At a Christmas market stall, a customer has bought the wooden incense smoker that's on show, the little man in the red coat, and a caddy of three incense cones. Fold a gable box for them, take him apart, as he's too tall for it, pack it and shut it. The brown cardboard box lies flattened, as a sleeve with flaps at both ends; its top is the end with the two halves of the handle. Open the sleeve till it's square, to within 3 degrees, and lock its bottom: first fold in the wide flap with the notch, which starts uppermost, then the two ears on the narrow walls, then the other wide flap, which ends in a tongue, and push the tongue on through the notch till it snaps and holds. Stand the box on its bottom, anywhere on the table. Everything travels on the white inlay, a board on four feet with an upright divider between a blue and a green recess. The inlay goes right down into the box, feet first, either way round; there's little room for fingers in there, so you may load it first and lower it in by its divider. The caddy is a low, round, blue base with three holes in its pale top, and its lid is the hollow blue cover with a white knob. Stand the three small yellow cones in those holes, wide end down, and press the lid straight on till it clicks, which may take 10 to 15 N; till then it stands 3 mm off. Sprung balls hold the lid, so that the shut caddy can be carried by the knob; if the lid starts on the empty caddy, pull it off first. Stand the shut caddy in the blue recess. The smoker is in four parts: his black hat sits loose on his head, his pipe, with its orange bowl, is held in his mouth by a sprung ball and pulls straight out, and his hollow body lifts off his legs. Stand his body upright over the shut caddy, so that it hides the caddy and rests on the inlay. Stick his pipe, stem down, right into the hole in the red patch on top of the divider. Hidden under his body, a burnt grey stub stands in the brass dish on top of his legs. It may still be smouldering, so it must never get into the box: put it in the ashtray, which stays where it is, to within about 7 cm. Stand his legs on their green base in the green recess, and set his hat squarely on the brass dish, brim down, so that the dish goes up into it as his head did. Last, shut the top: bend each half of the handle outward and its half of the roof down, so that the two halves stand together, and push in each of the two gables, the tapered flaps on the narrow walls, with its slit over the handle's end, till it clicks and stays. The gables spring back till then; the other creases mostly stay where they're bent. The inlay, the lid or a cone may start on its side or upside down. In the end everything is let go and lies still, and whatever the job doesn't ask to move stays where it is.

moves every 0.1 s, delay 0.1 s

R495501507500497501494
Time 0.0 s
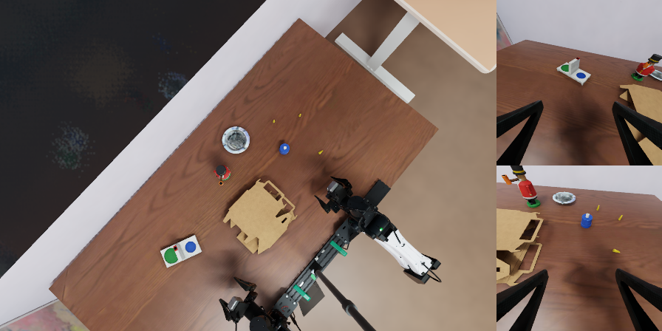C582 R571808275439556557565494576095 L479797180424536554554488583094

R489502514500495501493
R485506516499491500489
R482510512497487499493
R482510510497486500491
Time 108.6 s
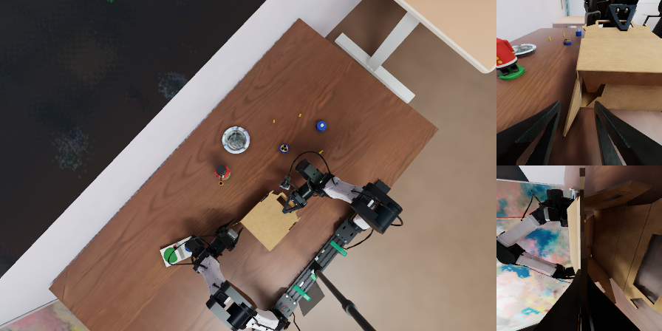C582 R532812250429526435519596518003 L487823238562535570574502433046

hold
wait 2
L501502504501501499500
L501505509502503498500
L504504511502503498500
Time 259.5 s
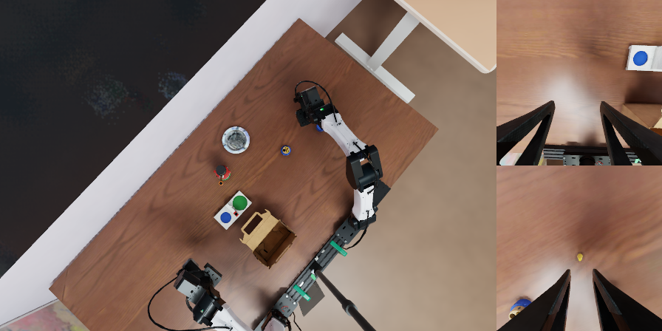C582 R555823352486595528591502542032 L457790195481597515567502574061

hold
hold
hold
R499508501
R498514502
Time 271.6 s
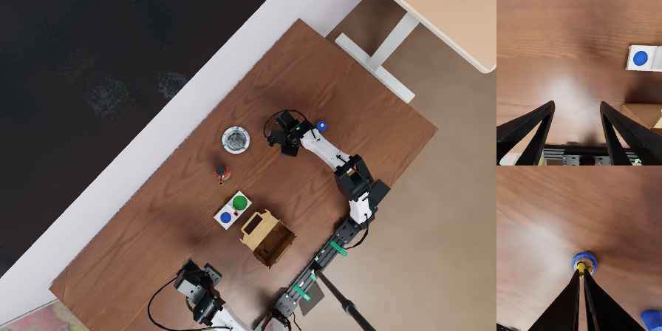C582 R537826315484598490528514595007 L457790195481597515567502574061

R503504498
R502503499
R502503499
R502503499
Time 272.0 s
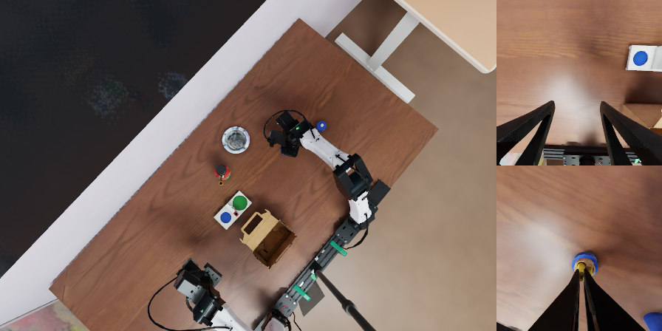C582 R537827315484598489528515595007 L457790195481597515567502574061

R501504500
R501505500
R501505500
R501504500
R500502501
hold
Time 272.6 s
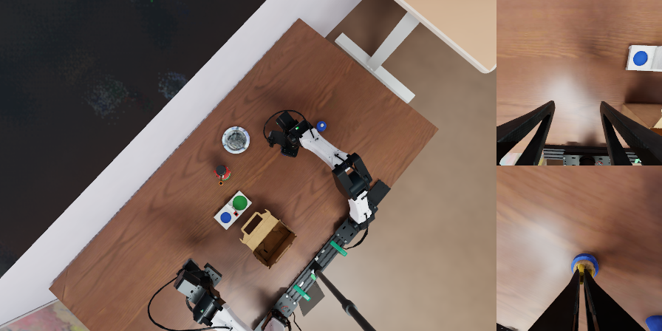C582 R537829314485598488528516595007 L457790195481597515567502574061

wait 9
R500494501
R500488501502500501500
R500479501503500502500
R500470501505500503500
R502468504506502503500
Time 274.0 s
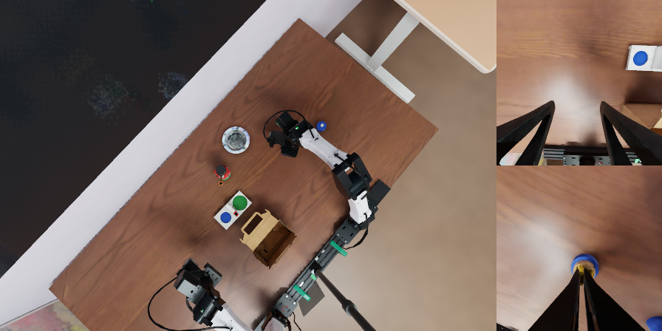C582 R537829314485598488528516595007 L457790195481597515567502574061

R504468506506504504500
R512468509506510504508
R520469511506516503508
R528470513507521503511
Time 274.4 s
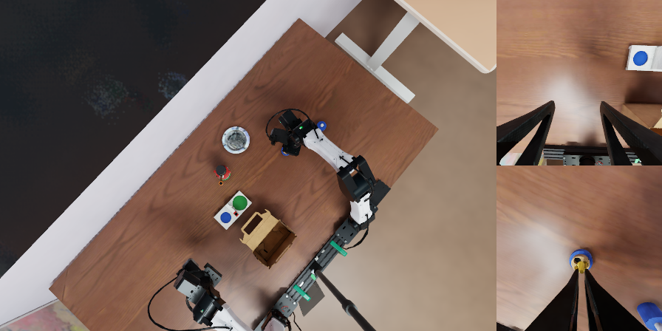C582 R539823316483598492531513594012 L457790195481597515567502574061

R530471515508524504506
R533475515508526504508
R534479515507527503506
R535483516507527503508
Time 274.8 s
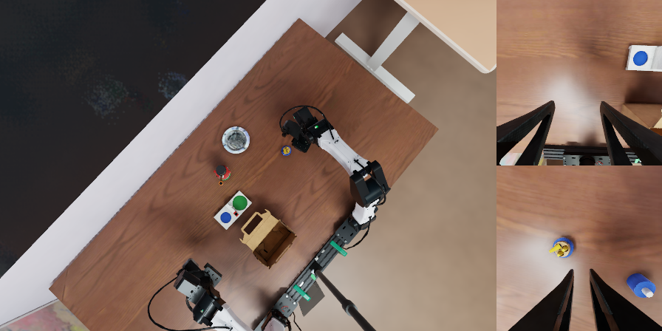C582 R549818322480598504552507585024 L457790195481597515567502574061

R535486516507527503506
R536488515507527504508
R536489515507527504505
R535491514507527504507
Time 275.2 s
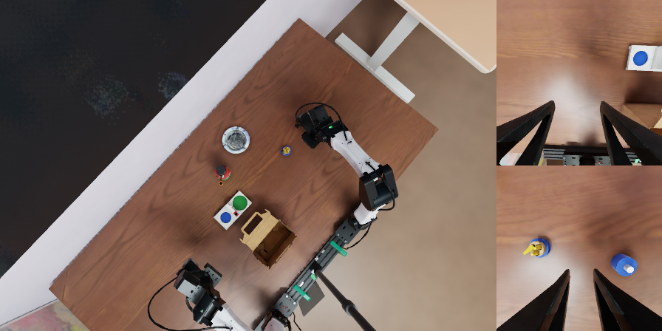C582 R560817328480597516572504569035 L457790195481597515567502574061

R532491512506525503505
R524491507505520502500
R519491507505517502500
R516492506505515503500
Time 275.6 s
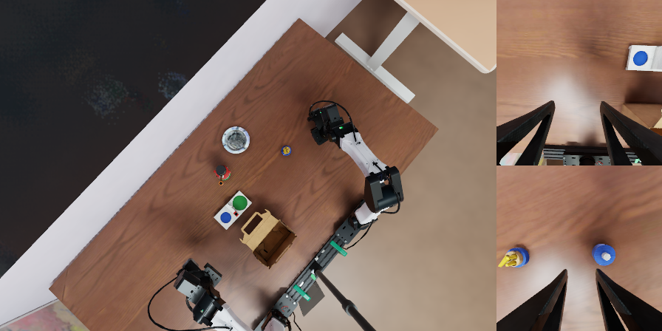C582 R569818333483595525585502552040 L457790195481597515567502574061

R516492505505514503500
R515491504504513502500
R512490503504511502500
R508489502504508502500
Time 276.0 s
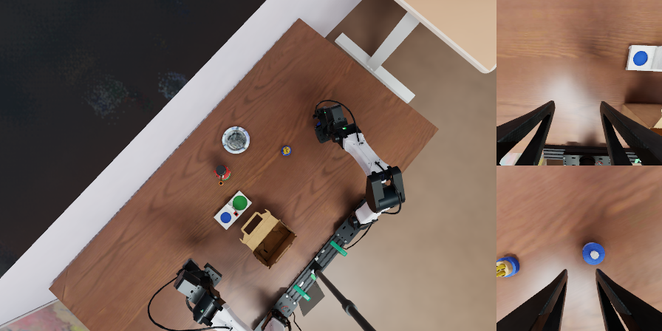C582 R573820335485595529591502542040 L457790195481597515567502574061

R508490501504508502500
R509489502505508502500
R510489503505509502500
R509489502504508501500
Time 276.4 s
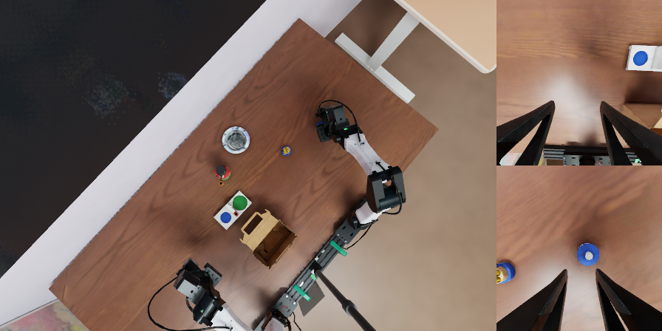C582 R575821336486594532593502536040 L457790195481597515567502574061

R506489501504506501500
R504489500503505501500
R503488499503504501500
R503488499503503501500
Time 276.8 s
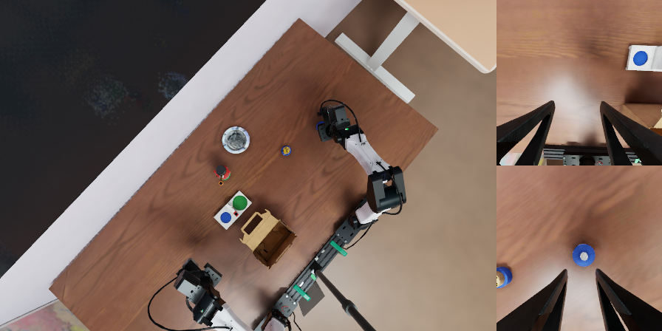C582 R576821337487594533594501533040 L457790195481597515567502574061

R503488499503503501500
R503488499503503501500
R502490500503502501500
R501494499
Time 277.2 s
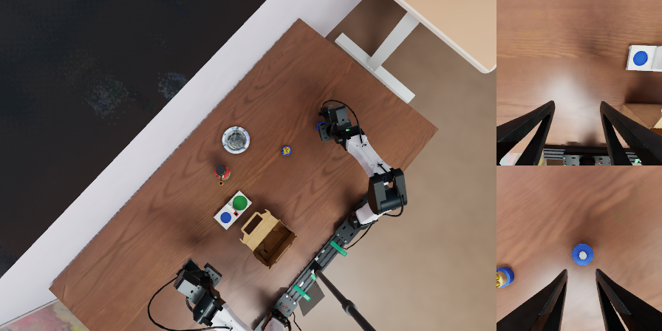C582 R577819337487593535595501531040 L457790195481597515567502574061

R501499499
hold
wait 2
R499508504500500500494
R498515507500500500494
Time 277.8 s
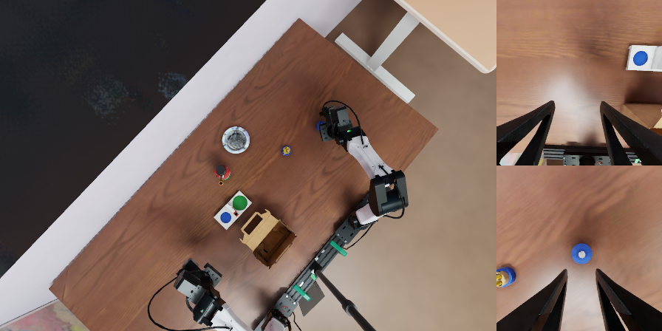C582 R577818337487592536595501530039 L457790195481597515567502574061

R499520507
R501523502496500499500
R501525500495500499494
R500523501496500499494
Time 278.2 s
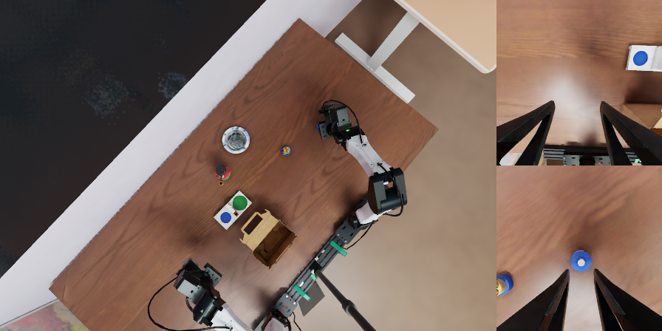C582 R577819340487591539595501530033 L457790195481597515567502574061

R499523501496500499500
R500523500495500499500
R500522500496500499500
R500521501496500499500
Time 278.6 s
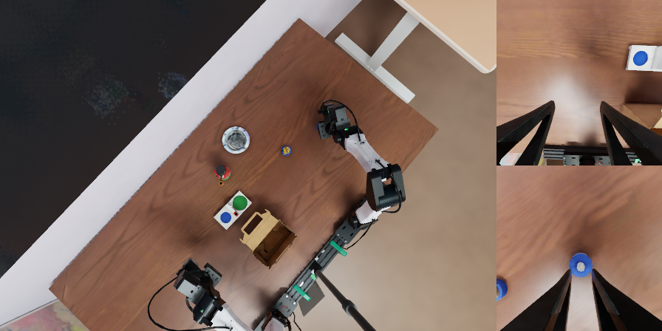C582 R576822341487591539595501530029 L457790195481597515567502574061

R499521501496499499500
R500519500496499499492
R500515500497499499492
R500512500
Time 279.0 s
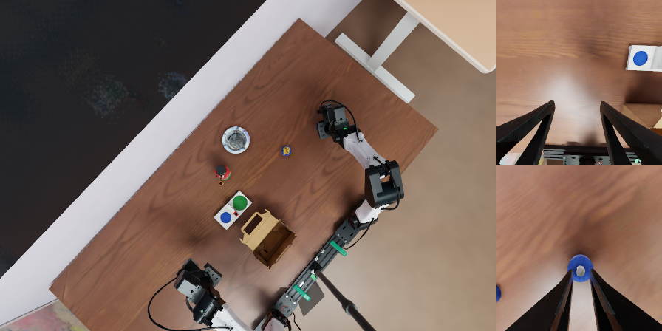C582 R576825342487592538595501530024 L457790195481597515567502574061

R499512499497499499500
R500512499497499499500
R500512498497499499500
R499509499498499500485
